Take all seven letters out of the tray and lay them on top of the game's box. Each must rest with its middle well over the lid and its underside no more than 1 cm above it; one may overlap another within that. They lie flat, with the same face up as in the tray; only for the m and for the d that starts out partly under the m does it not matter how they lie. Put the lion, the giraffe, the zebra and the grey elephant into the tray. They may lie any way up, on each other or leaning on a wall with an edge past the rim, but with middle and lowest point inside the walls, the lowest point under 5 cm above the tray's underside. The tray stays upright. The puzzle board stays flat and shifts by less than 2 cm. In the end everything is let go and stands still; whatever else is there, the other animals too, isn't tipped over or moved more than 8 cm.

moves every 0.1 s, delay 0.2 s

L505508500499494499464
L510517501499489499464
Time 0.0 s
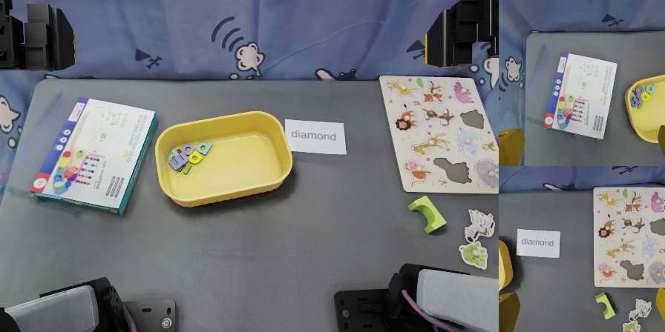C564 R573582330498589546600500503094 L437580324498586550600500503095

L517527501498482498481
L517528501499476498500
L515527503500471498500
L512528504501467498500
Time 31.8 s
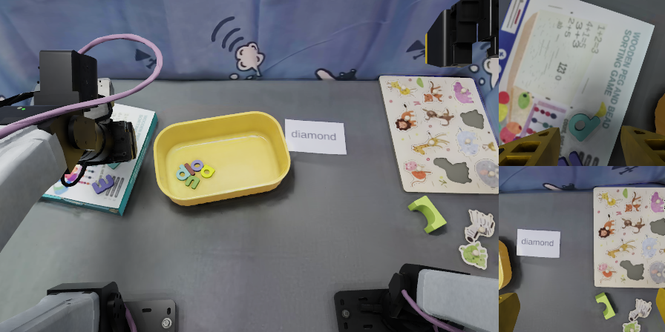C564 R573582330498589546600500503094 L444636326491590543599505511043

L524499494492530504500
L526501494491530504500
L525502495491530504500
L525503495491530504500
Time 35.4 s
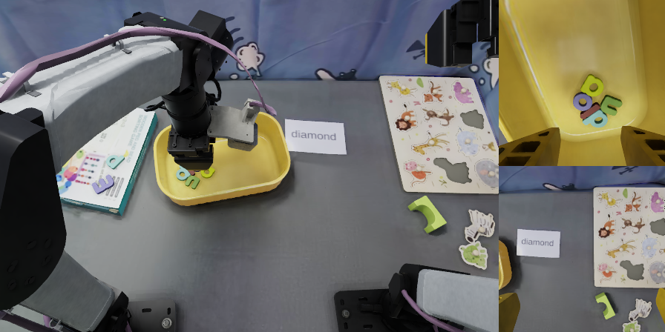C564 R573582330498589546600500503094 L485637324506600501498501400043

L500502498
L499502498
L499502499
hold
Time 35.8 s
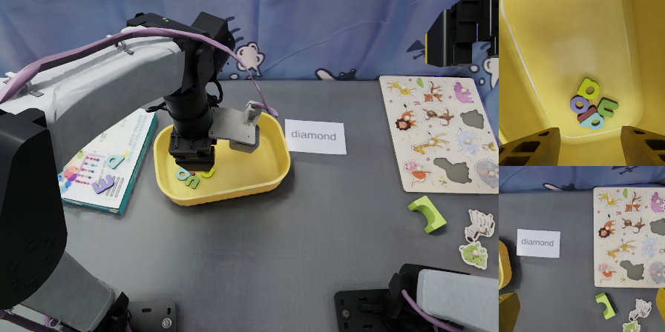C564 R573582330498589546600500503094 L485637323506600500498500400043

hold
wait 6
L500509501500500500495
L501518501500500500495
L502528502
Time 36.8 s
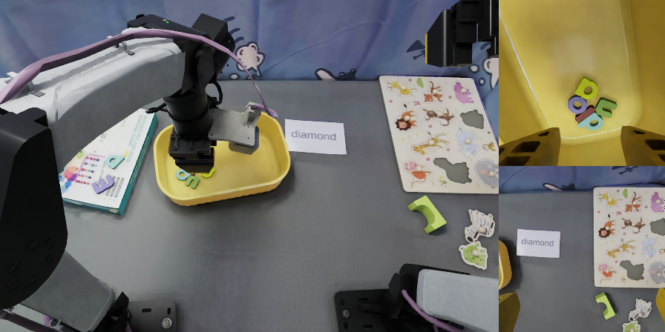C564 R573582330498589546600500503094 L485638322506600499498499400042

L503530505
L504524508503500499500
L506519510504500498500
L506515510505500498500
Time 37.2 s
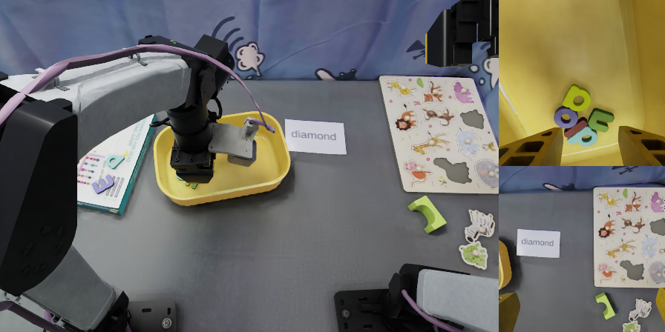C564 R573582330498589546600500503094 L484648320504600495498495400039

L505514508504500498500
L505512507503500499500
L504508507503500499500
L504507507503500499500
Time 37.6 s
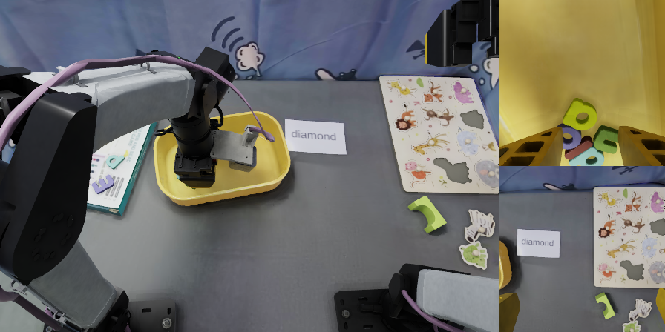C564 R573582330498589546600500503094 L484653321505600497498497400039

L503507505503500499500
L503509505
L503509504
L503506505
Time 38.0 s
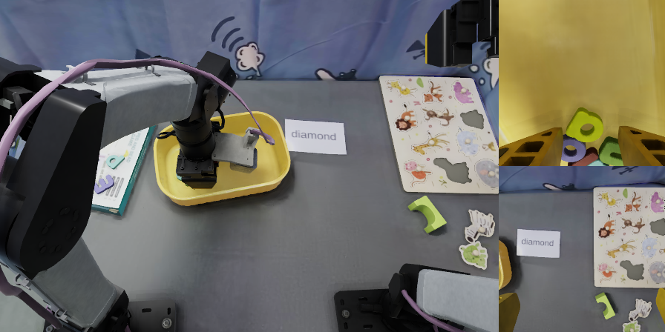C564 R573582330498589546600500503094 L485655322505600498497498400039

L503502505
L503501505
L503501505
L502501505
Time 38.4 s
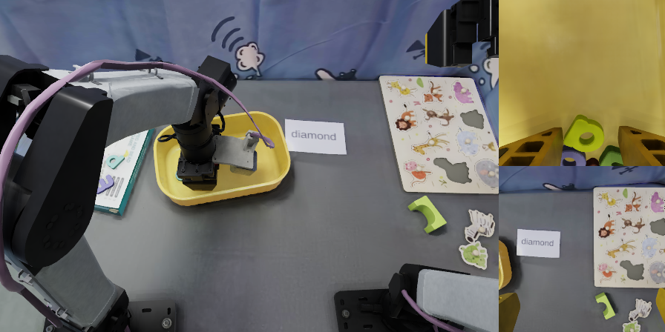C564 R573582330498589546600500503094 L485657322505600498497498400039

L502501505
L502501504
L502501503
L501501502
L501500502
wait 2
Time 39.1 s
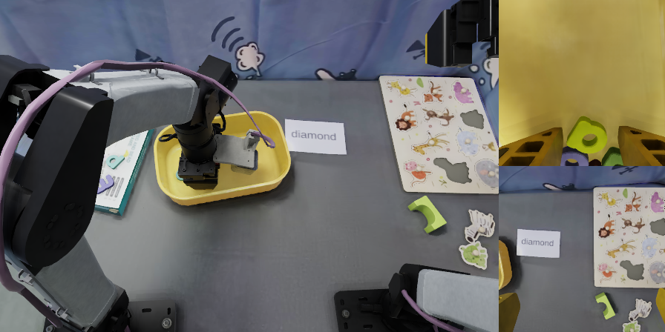C564 R573582330498589546600500503094 L485657323506600499497499400039

hold
hold
L499500500500500500476
L499500500500500500476
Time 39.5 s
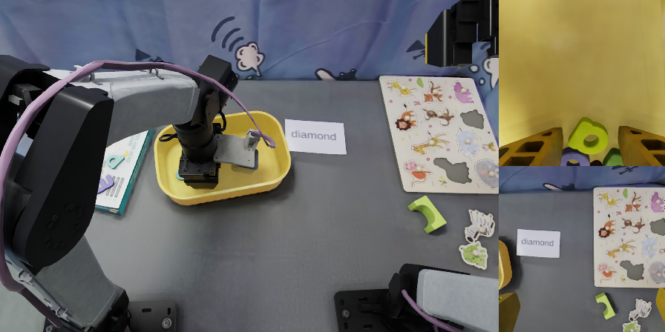C564 R573582330498589546600500503094 L486657323506600499497499400039

L499500499499500500486
L499500499499500500490
L499500499499500500490
L499500500500500500490
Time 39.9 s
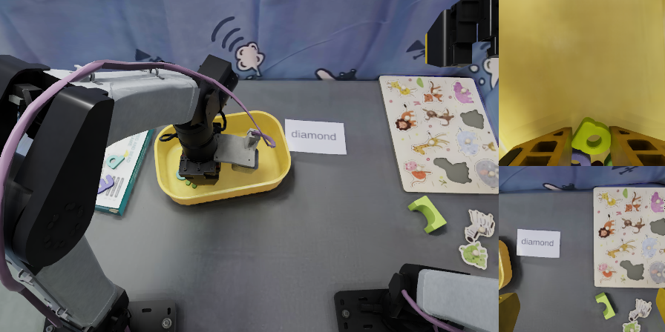C564 R573582330498589546600500503094 L486657323506600500497500400025

L499495500
L500489500
L500477500
L500465500
L499449500500499500490
L498438499501498500490
L484444501500495500490
L469456503499492500490
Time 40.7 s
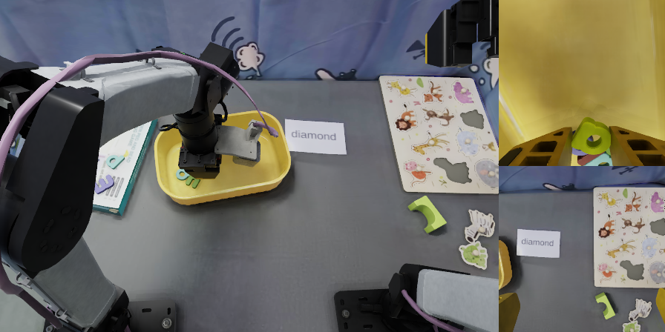C564 R573582330498589546600500503094 L487647325506600500498500400025

L459469502498491501490
L455480505498492501490
L458484508500494500490
L458486511501495500490
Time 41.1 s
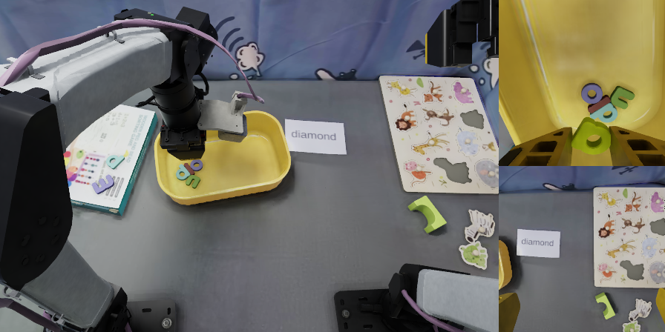C564 R573582330498589546600500503094 L477639328506600499508498400025

L469488509502497499490
L469490510501498500490
L467493511501498500490
L460494514501496500490
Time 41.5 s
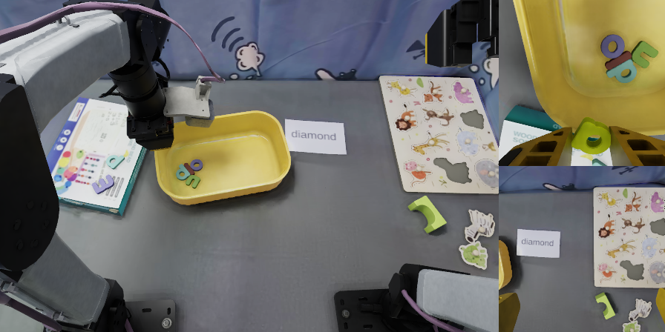C564 R573582330498589546600500503094 L465638332506600500515499401025

L469495509500497500490
L471498510500497500490
L473500510500498500490
L472501510501497499490
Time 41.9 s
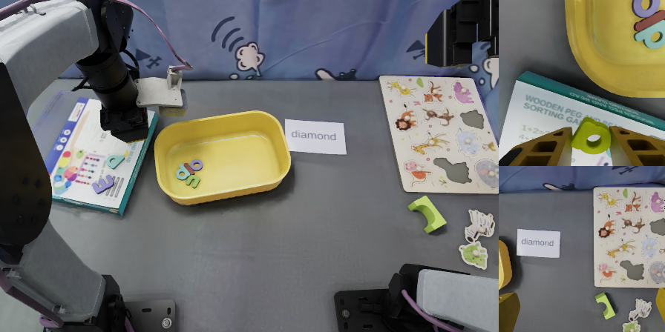C564 R573582330498589546600500503094 L454639336506600500522499402025

L477506508501497500490
L486508507502498500490
L493509506503499500490
L494509504502499500490
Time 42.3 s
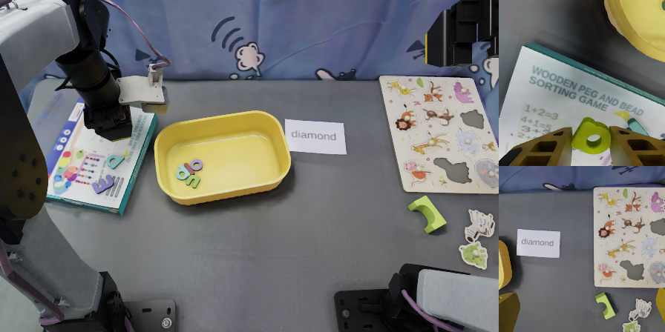C564 R573582330498589546600500503094 L447642338506600499527498404025

L494507501
L495506501
L497506499501499500490
L497507498
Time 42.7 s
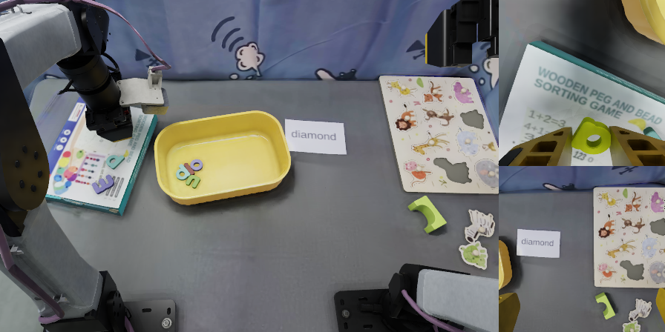C564 R573582330498589546600500503094 L446645340506600501527499404025

L497507498
L497506499
L497503499
L497501499
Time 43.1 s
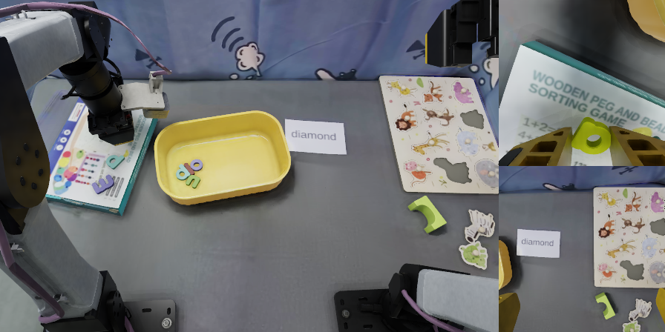C564 R573582330498589546600500503094 L446648339506600501527499404025

L497499499
L497499498
L498498497
L497498497
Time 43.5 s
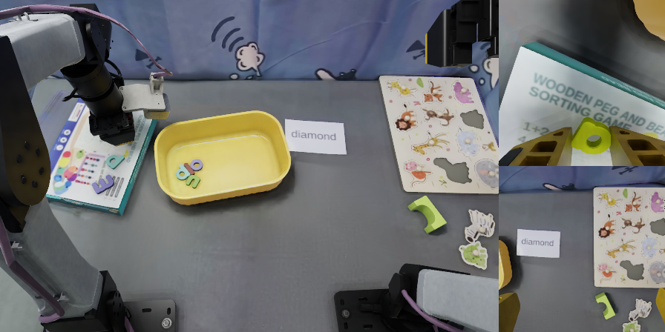C564 R573582330498589546600500503094 L446649340506600502527500404025

L498498497
L498498498
L500498498
L500498499
L500498499
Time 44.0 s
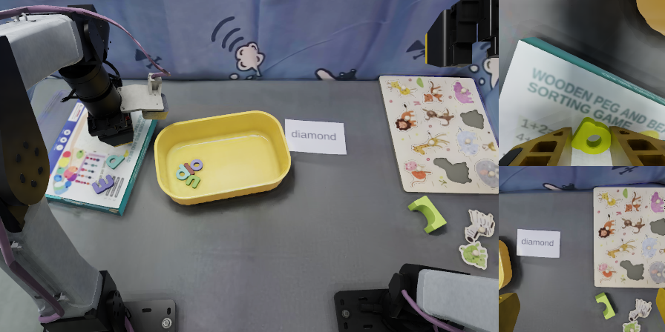C564 R573582330498589546600500503094 L445649339506600501528499404025

L500497499
L500497499
L500487499500500499514
L500477500500500499513
L508465499502496498510
L516455499504492496500
L529460493504490495500
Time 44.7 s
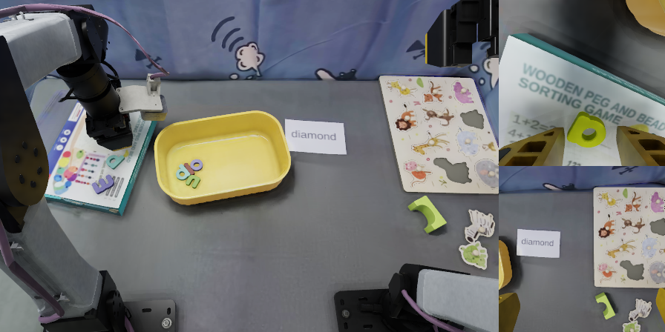C564 R573582330498589546600500503094 L445646338506600499529498404036

L540470489503488494500
L546480487502488493500
L548490484501486493500
L546495484501485493500
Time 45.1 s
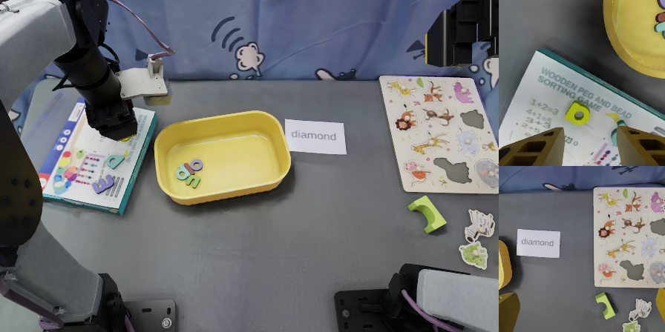C564 R573582330498589546600500503094 L454635336509599506536502407037

L545496487502485493500
L534496495504487494500
L529499499504488495500
L525503501504490495500
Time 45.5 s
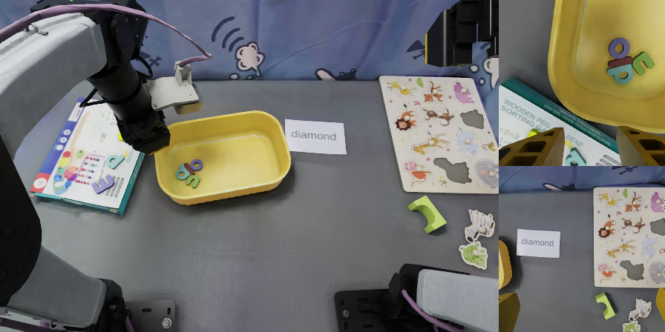C564 R573582330498589546600500503094 L467634328513599505545498411037

L524505502504492496500
L523504502505493496500
L520501505505494496500
L517500505505495496500
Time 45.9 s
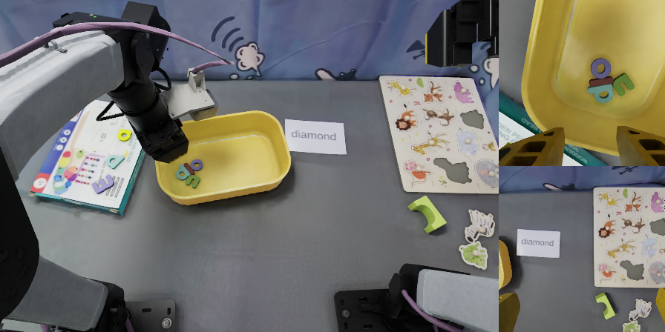C564 R573582330498589546600500503094 L472636326515599506552497414037

L515499506505496497500
L515500505505496497500
L515500505505497497500
L515500505505497497500
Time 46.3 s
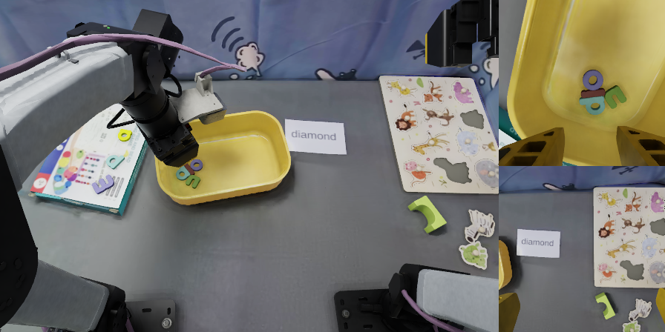C564 R573582330498589546600500503094 L475638325516598507555497416037

L512498506504497497500
L510497506504498498500
L507496507504498498500
L507496507504499498500
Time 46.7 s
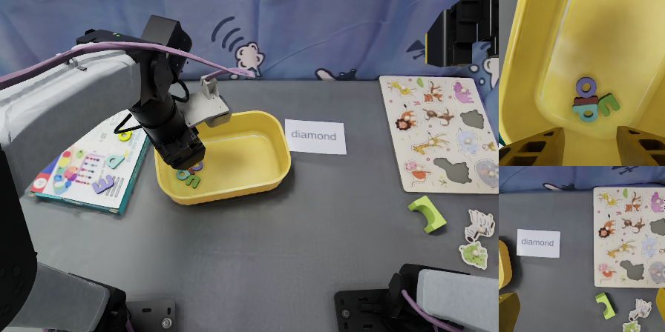C564 R573582330498589546600500503094 L477638325516598508557497418037

L507496507504499498500
L507496507504500498500
L506497506504500498500
L504497504
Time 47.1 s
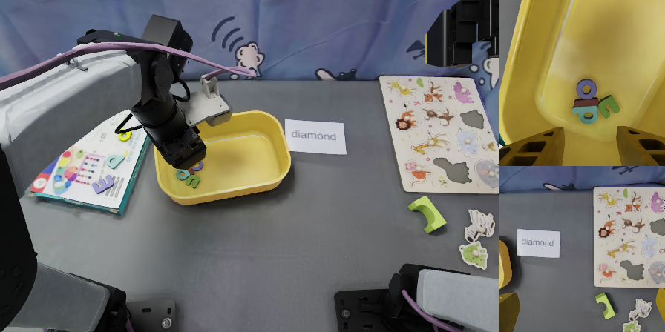C564 R573582330498589546600500503094 L478638325517598509557498418037

L502499502
L501500500
hold
hold
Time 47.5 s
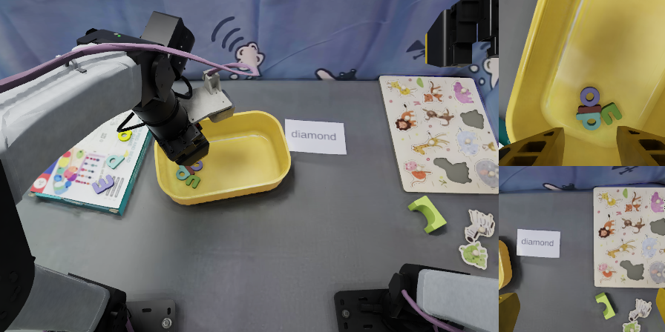C564 R573582330498589546600500503094 L479637327518598513557500418037

hold
L501510500499499501500
L501519501499498501500
L502529502499497501500
L502534504499496501500
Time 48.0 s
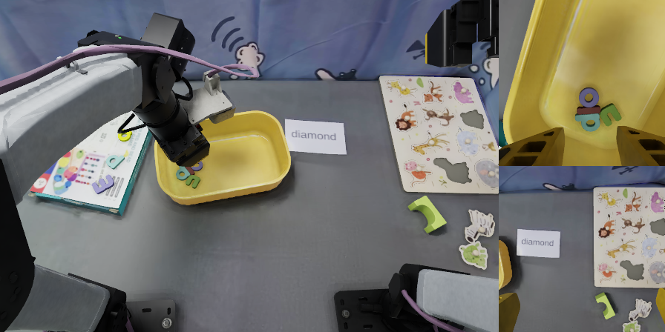C564 R573582330498589546600500503094 L480639326518597513557500418037

L502531506500496501500
L501526508501497501500
L501521509502497501500
L500519508
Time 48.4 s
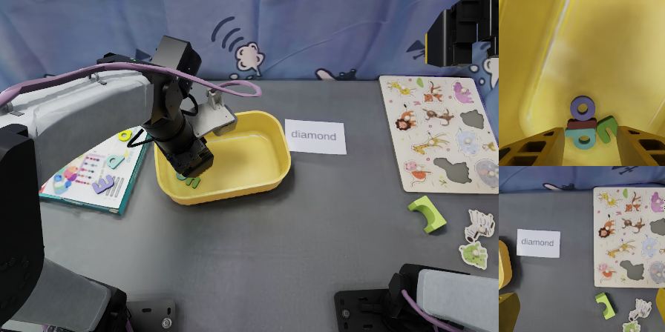C564 R573582330498589546600500503094 L480648325518598511560498420037

L499518506
L498515505
L498514504
L498514503
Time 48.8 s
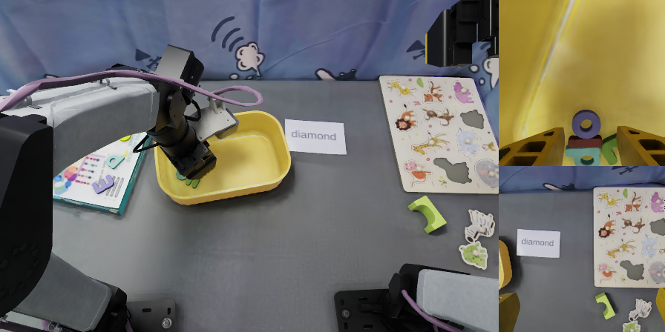C564 R573582330498589546600500503094 L481652327519597513561499421037

L498515502
L498515502
L497512501
L497509501
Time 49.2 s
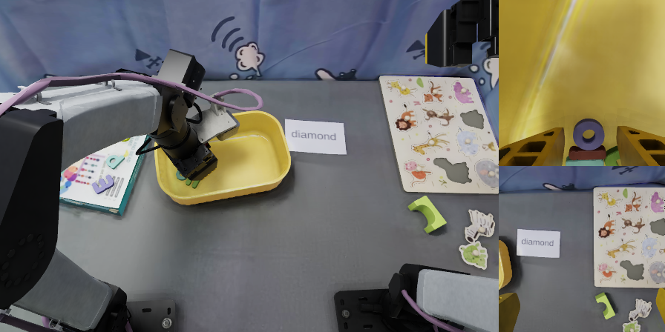C564 R573582330498589546600500503094 L481654327519597514561499421037

L496507501
L496507501
L496507500498499502500
L496507500498499502500
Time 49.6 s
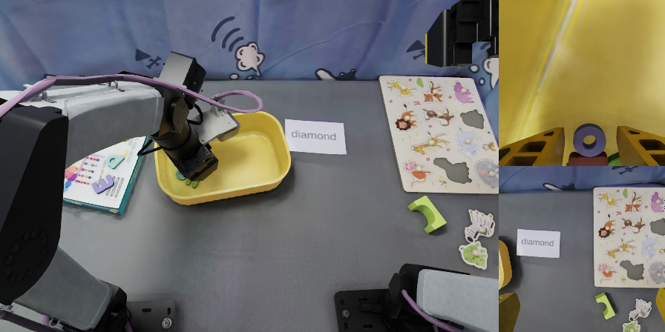C564 R573582330498589546600500503094 L482655328519597514561499421037

L496506500
L497503501
L498501501
hold
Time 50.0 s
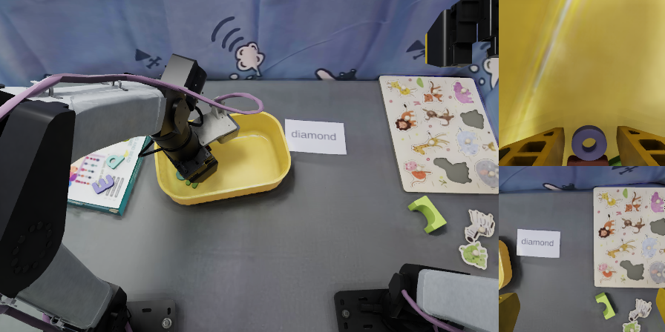C564 R573582330498589546600500503094 L481656327518598512561499421037

hold
L500500501500500500477
L500500501500500500477
L500500500500500500487
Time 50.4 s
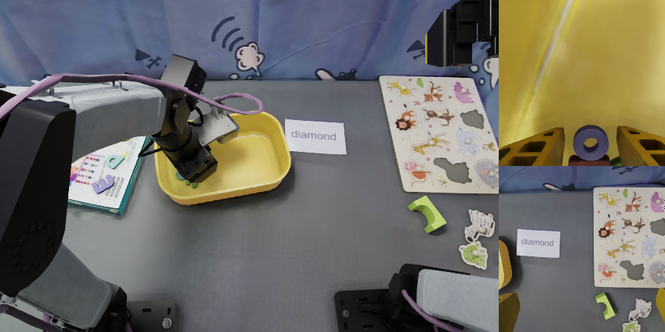C564 R573582330498589546600500503094 L481656327517598513561499421027

L501500500500500500493
L501500500500500500493
L500500500500500500493
L500495500
L500489500
L500478500
L501468501
